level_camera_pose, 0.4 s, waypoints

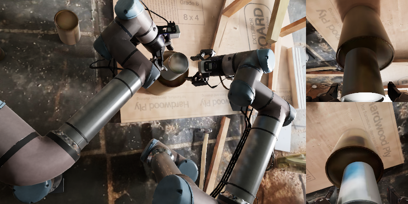R 378 794 268, -45 88 15, -31 0 -95, 87. L 287 792 298, 67 71 -22, 31 0 95, 88. Camera 1118, 27 95 15, 96 -27 0
R594698317455588515469500405087 L572698325567571478531500595088

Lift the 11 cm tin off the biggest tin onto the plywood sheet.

R591704319455588514469500405087 L574704324
